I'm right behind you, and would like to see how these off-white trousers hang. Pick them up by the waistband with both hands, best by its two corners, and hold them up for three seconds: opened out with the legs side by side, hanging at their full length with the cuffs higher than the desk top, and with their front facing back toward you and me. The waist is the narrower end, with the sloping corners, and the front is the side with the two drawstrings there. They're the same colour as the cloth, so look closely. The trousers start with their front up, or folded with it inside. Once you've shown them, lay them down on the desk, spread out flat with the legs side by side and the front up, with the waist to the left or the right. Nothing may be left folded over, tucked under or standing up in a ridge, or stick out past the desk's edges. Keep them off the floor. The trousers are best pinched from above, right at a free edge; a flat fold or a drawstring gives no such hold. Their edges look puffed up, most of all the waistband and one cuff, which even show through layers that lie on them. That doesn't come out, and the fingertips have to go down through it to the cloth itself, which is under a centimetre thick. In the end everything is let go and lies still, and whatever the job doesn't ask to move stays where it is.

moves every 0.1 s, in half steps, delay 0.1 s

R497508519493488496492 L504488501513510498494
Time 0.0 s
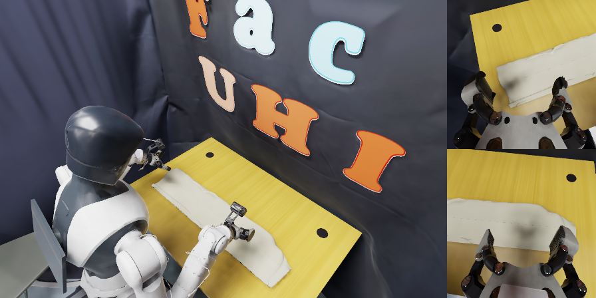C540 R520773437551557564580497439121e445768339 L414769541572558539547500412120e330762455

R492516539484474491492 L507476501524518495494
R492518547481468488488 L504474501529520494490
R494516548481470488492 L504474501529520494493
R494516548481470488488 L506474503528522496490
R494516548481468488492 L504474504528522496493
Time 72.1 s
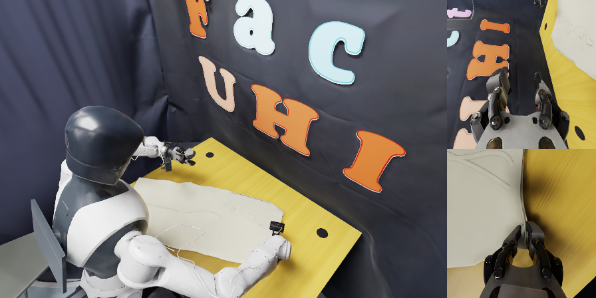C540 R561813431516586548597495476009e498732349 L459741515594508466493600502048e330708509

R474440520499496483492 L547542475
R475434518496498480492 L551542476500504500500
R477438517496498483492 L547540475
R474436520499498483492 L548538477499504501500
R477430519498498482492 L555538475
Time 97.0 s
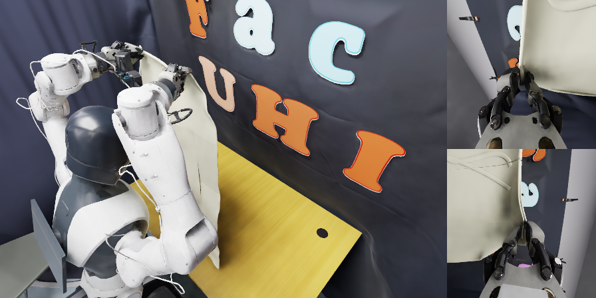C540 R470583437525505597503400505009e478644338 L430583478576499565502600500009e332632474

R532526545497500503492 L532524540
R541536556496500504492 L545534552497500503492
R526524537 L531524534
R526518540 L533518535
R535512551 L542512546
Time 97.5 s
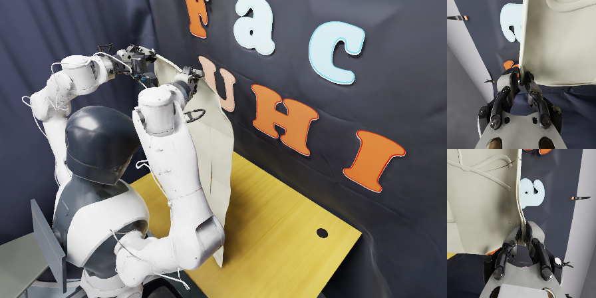C540 R478588446526507596505400506009e482646342 L437588486577500564500600499009e332633476

R543518563 L549516559
R526512540 L533512538
R526510540500498500492 L534510537
R535506551e501498520 L542504546
R543512563501498499492e501498528 L549510559
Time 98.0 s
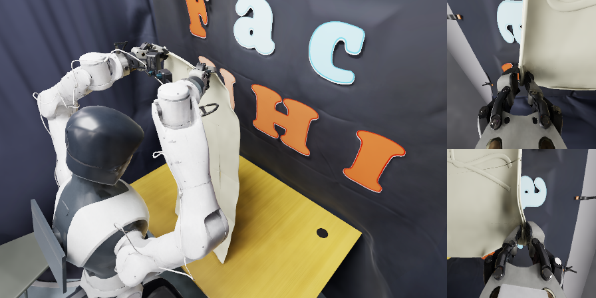C540 R487590457526506596504400505009e485647348 L447590497577500564500600500009e337634479

R527508541 L533510535
R526510540 L533510535
R534510552 L543508545
R541516565500498500492 L549514559
R526512543 L534512537e531512520
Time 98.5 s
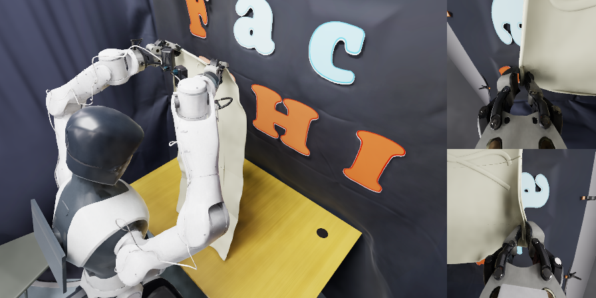C540 R496592469526504596502400504009e485648355 L456591509577500564500600500009e343635482

R517530535497498503492e498498509 L525528529e521516525
R517546540496500504492e502502507 L528544531497502503492
R523558546493500505492 L532558540495502506492
R513564539492498506492 L523566534495500506492
R507572534492498506492 L515572528496500504492
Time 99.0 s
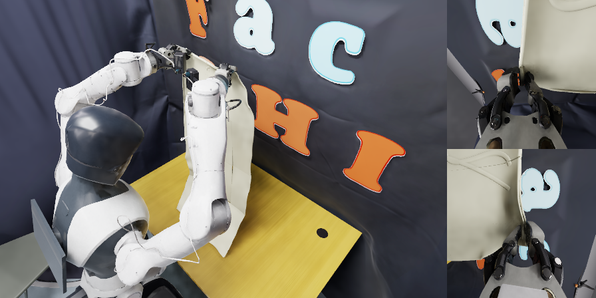C540 R503601478526507596505400506009e486649359 L463601519576503565498600498009e347639487

R504574531493498507492 L514572523496502504492
R501550520495498506492 L509548514e500522524
R501550523494498503492 L511546515e501526525
R504558528 L514556518497502500492
R507574534497498503492 L518574525
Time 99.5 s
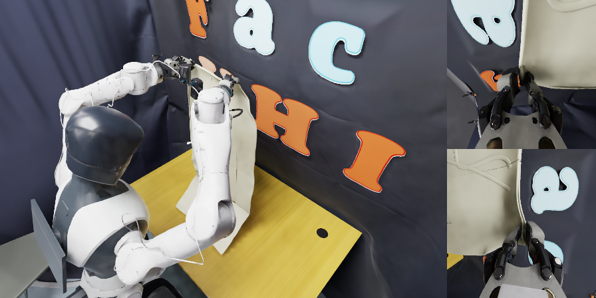C540 R505616485526512596509401510009e490653360 L465616525576506565496600495009e346645494

R502550521 L512548514
R504548522 L512546516
R506556529499498501492 L515552522
R507576536494498503492 L518572530
R503550524 L512548516497502503492e507524520
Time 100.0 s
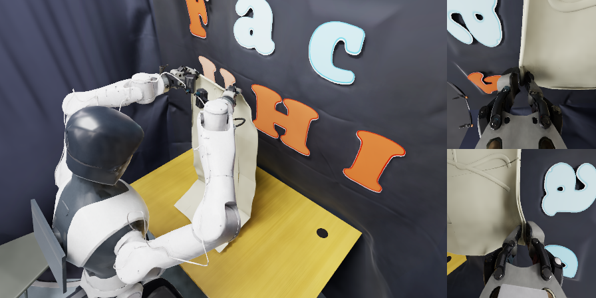C540 R508628490526513596510401511009e493658361 L468628531576507565496600495009e346650498

R509540532500498500492 L518536525e514524518
R518538546 L527534538500502497492
R524552557501498499492 L533550549
R512536538 L523534529
R513526539501498499492 L524524533501500499492
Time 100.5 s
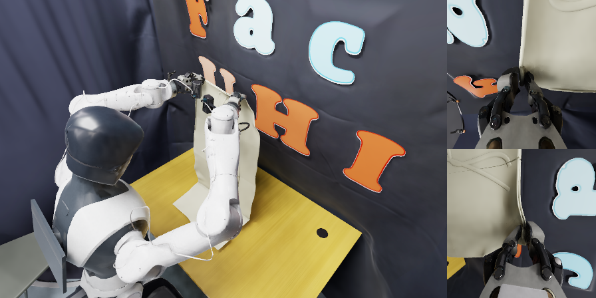C540 R513638499526512596509401510009e495661367 L473638540576507564495600495009e349655502

R522520553504496496492 L533516544
R530532565504498496492e501526558 L540530558501500499492
R519524542e501522541 L527522536e525520512
R515520543503498500492 L526520537501500499492e526522510
R521516554504496496492 L533518547
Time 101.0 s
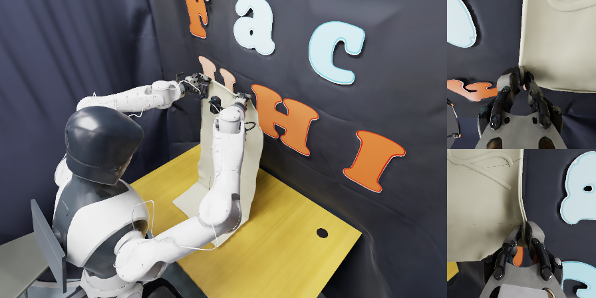C540 R520643510527508596506400507009e495665376 L479642551576504565497600498009e355658503

R528526564504498496492 L540524558500502497492
R518522543 L527520536
R513524545501498499492 L526524537
R520524556 L533522547501502499492
R524532565501498499492 L538532559
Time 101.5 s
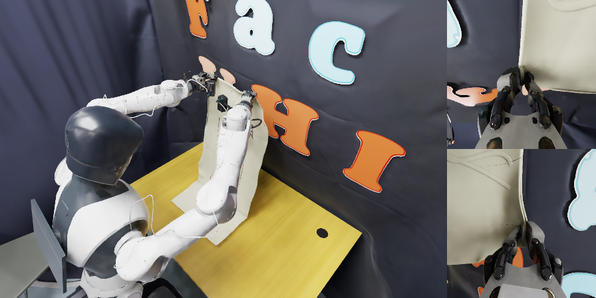C540 R527646522526504596502400503009e491668387 L487646562577501564499600499009e362662504

R510524542 L526524537
R496538529496502504492 L512538525499504501492
R489554530491504510492 L505552527497506503492e503532514
R481570539487502515492 L503572538493506505492
R483542525492500509492 L504546522494504500492
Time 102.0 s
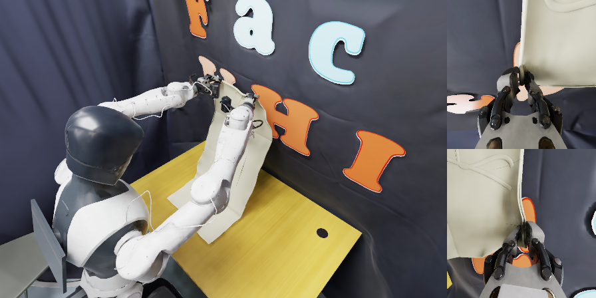C540 R530656531529508595506400507009e486672398 L491655572578503563498600499009e368667505

R477542514491502510492 L496544513496506502492
R468558511484504518492 L491556510496508504492
R461564513484502521492 L487566518495506506492
R453556504483506522492e503516506 L482558508495510506492
R446552491480510525492e504512501 L477552498493514505492
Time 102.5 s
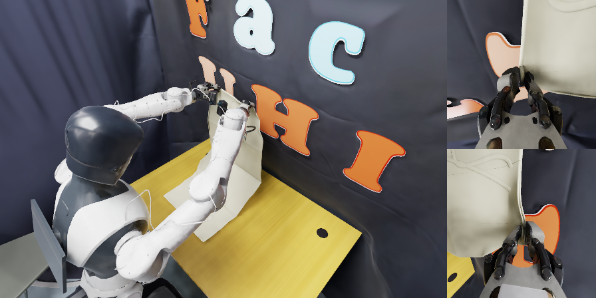C540 R526669533532524592519404518009e484674402 L488669576581508558494600495009e365672508

R433544485482510529492 L470550497495514506492
R434540480482510529492 L471544490495516506492
R432536479482510529492 L471538487495516506492
R432538479482510529492 L471538487496516504492
R431538481482510529492 L471538490496516504492e462522509
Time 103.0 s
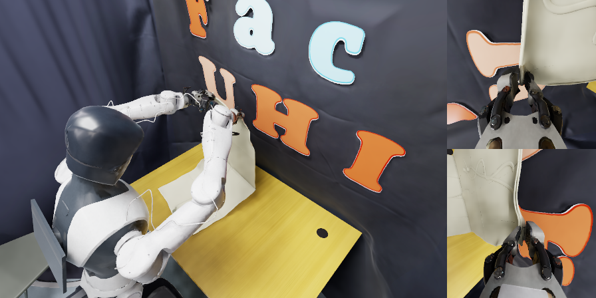C540 R513680527535548581546416530009e484675402 L481680575587515547487599492009e355675510

R431538481483510531492 L471540490495516506492e465522506
R433536482484512532492 L471536487494514503492
R433538482484512532492 L472534486496514504492
R433538482484510532492 L472538486496516504492
R434538480487510532492 L472538486496516504492
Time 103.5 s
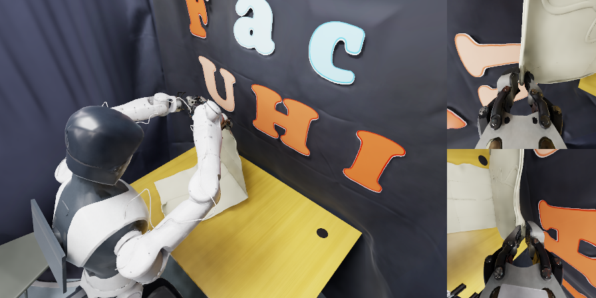C540 R498690521528568567570437534009e481676405 L474690572592521534481598491009e347679512

R434538480489512533492 L472538486497516506492
R433540482489512533492 L474538484497516506492
R437536486489510530492 L475534486496514504492
R446530488491508527492 L480530487496512504492
R456524489494506522492 L484522488497510503492
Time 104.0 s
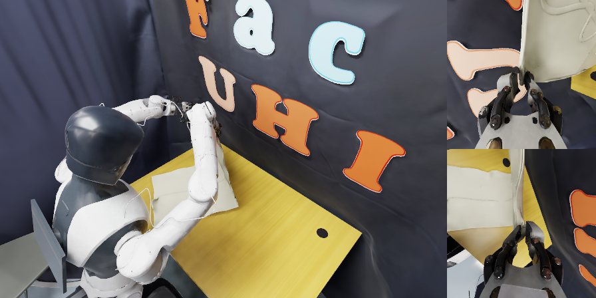C540 R485699515516581557588463528009e480678407 L467700569594527522475596492009e341681512

R470514494498502511492e504488493 L492512490499506501492
R474512496499500510492e504482490 L495508490499506501492
R483510495498502509492 L495510487499506501492
R479510497498502509492 L495510490499506501492
R477510498498502509492 L495510490
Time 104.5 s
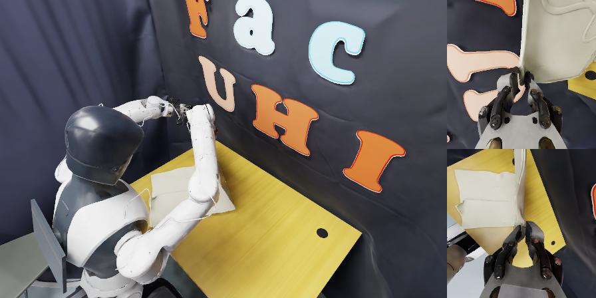C540 R479702513508584554593474525009e480677406 L464703568594529517472596493009e339682511

R476510497498500509492 L497508492499504501492
R477510498499500507492e501482493 L497508492499506501492
R477510498499502507492e501478490 L497506492
R489506498499502504492 L498506490
R487504499 L500504492499504499492
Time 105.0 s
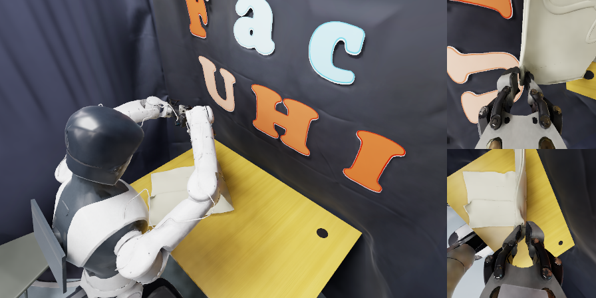C540 R476705512504585552595481523009e481675405 L462705567594530515470595493009e339682511

R490502502 L501502493
R490502502e500492497 L503500494
R490502502e500492497 L505500494
R496498502 L505500494
R493500502 L504498493
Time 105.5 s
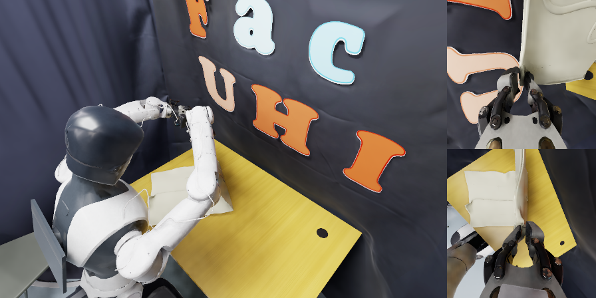C540 R475705512503586551596482523009e480674405 L462706567594530514470595493009e338682511

R493500502 L503498494
R496500502 L503498494
L503498494
L501498496
L503498497
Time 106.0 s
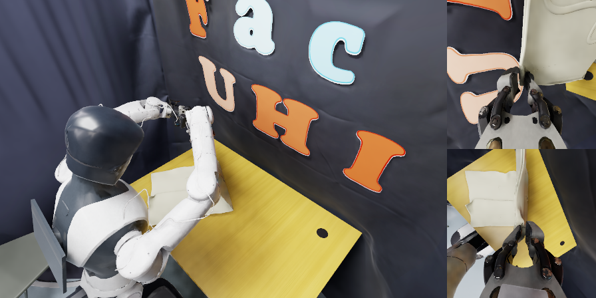C540 R475705512503586551596483523009e480674405 L462706567594530514471595493009e338682511

L503498497
L503500497
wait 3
L501500499500500500540
L501500499500500500540
L499502501501500501531
L495502509501498501512
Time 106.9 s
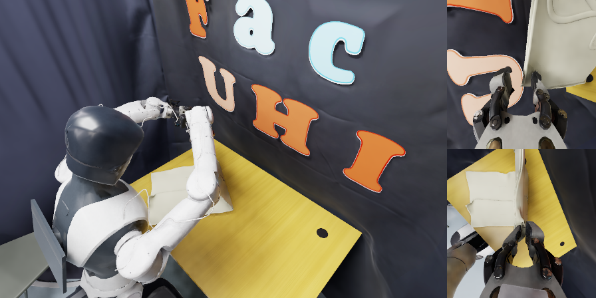C540 R474705512503585552596483524009e480674405 L463706565595530512471595493041e339682511

L496502507
L497502506
L497502503
hold
L496498502500500500506
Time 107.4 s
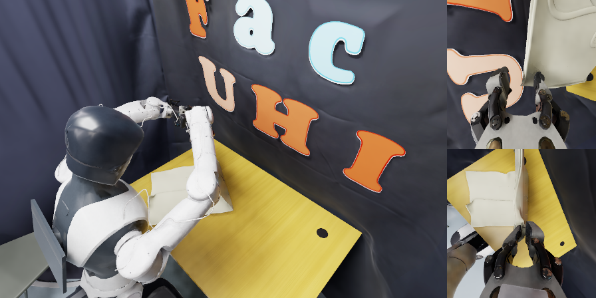C540 R474705512503586552596483524009e480674405 L463706566595530513471595493048e338682511

L496498499500500500506
R498498496501512511492 L474492496500500500510
R494498492500524521492 L456486492500500500507
R492498490501528525492e506488487 L443476494499500499505
R491500492501526525492e508488485 L444472490
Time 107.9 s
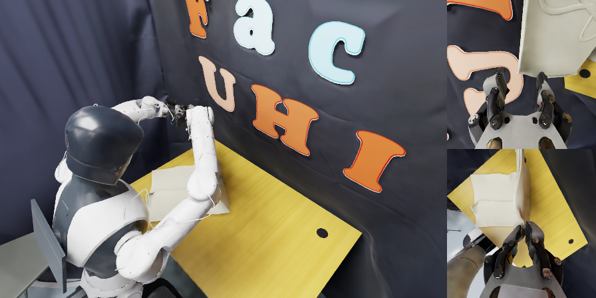C540 R473705511500586551599493513009e481674404 L456704566594530513471595493059e333682510

R501496490501528523492 L447466493499500501500
R497496492501528525492 L450462492500498503500
R492496490501528525492 L453452495
R494500489501528525492 L456446495501498501500
R506498473503528524492 L459444498500496503500
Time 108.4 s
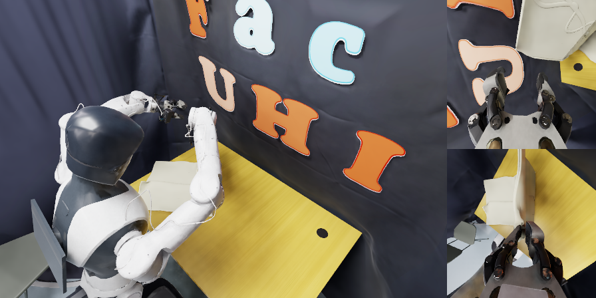C540 R472704508494585553598515487009e485674400 L443696565593533514468594492060e322682507

R519498455502530521492e543500447 L460442496
R531498442503526514492e545498436 L479462497
R539498436500520506492 L494484497
R539498436502518504492
R524498459502512504492
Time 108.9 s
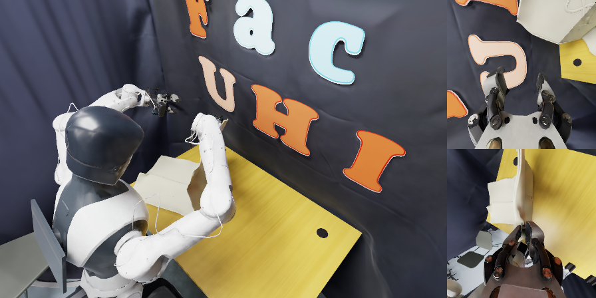C540 R478703496495583556590528466009e494675388 L437688564593533516468594491060e318681505

R524498459503512503492
R532498448502516504492
R539498436502518504492
R525498461501510501492
R525498461501510501492
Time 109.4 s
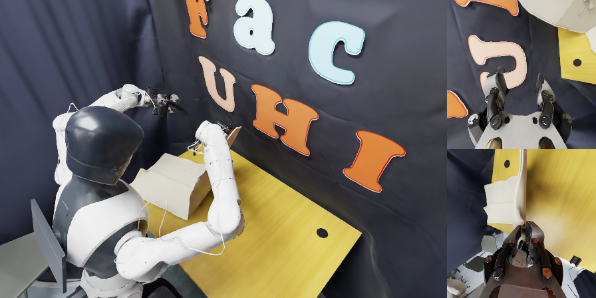C540 R486703484500582557584531455009e500676375 L437688564593534516467594491060e318681505

R532498448501514501492e511494440
R541496437501516501492e511494429
R529498459501510499492
R531502460500510497492
R536508449498510496492
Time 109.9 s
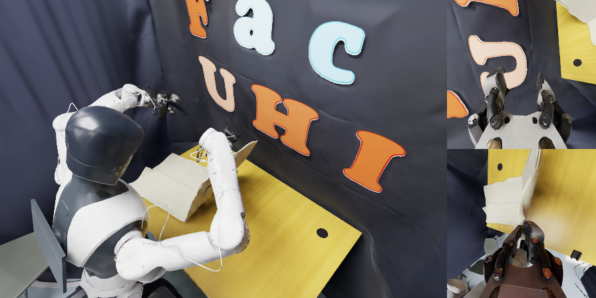C540 R492703472504582557579532448009e503676363 L437688564593533516468594491060e318681505

R544508437497512494492
R529506459498508496492
R528506460497508494492
R536510449495510493492e493488451
R542512439495512493492e492488441
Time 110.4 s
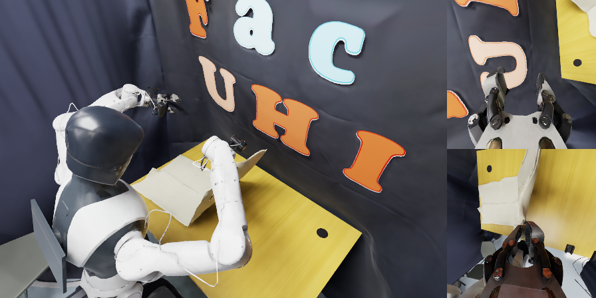C540 R500706460511584554576528441009e503677353 L437688564593533516468594491060e318681505

R531506460497506494492
R529508462497506494492
R536514449495508493492
R542518439494510492492
R527510462497506494492
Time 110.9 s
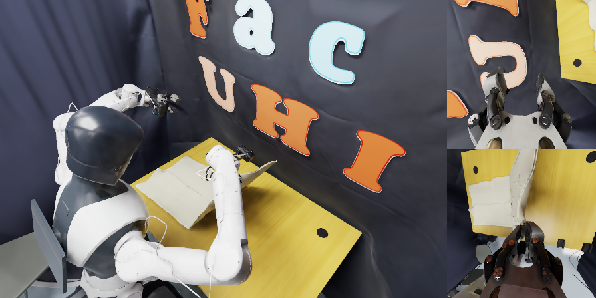C540 R509709447519585549573521435009e502677342 L437688564593533516468594491060e318681505

R525520466498504496492
R531534458497506494492e491508459
R539544449495508493492e489510455
R524526468497504494492
R521532474497502497492
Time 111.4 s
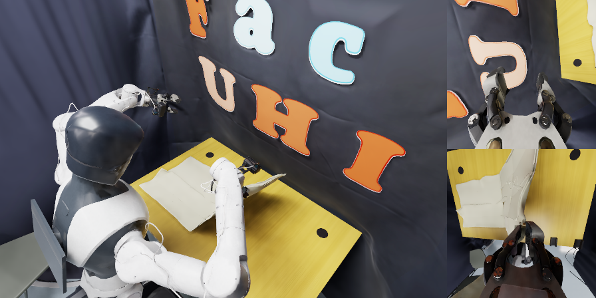C540 R516716437525586545570516431009e500679332 L437688564593533516468594491060e318681505

R525546469496502496492
R531560460494504495492
R517542475
R517542475497502497492
R524552471497500497492
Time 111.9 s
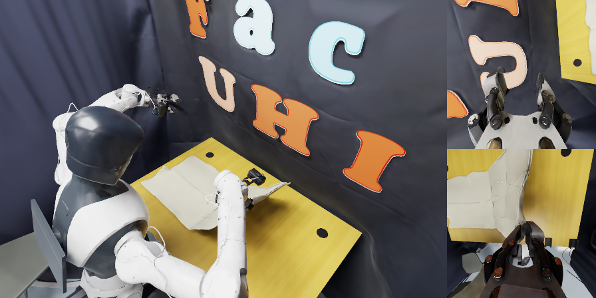C540 R522726430529586542570511429009e499684326 L437688564593533516468594491060e318681505

R529564462494502497492
R516542474
R514542475497502497492
R524550471496502496492
R528564460494504497492
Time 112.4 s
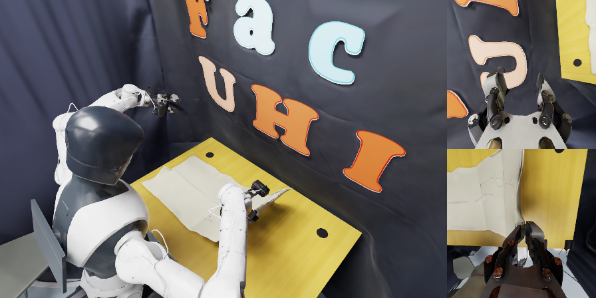C540 R527737423532586539569506428009e497689321 L437688564593533516468594491060e318681505

R517542475
R517542475497502497492
R524550471
R527564462496502499492
R516544474
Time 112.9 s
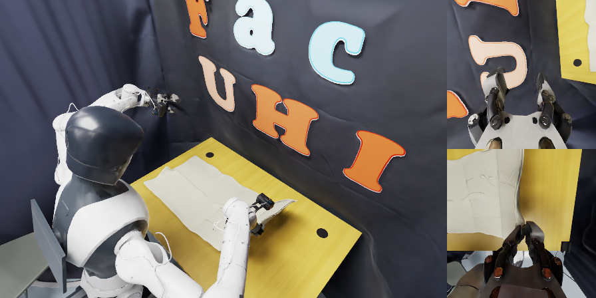C540 R533749416535586536569503427009e495695316 L437688564593533516468594491060e318681505

R514544475499500499492
R521554471
R522568464497502500492
R514546475
R513544477497500500492
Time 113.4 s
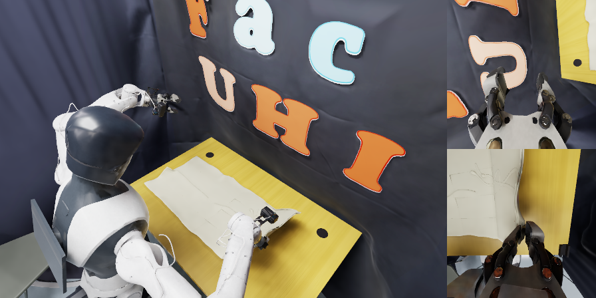C540 R538761409536587535569501427009e492699312 L437688564593533516468594491060e318681505

R519556474
R522570464499498501492
R513548474
R513546474
R516556474
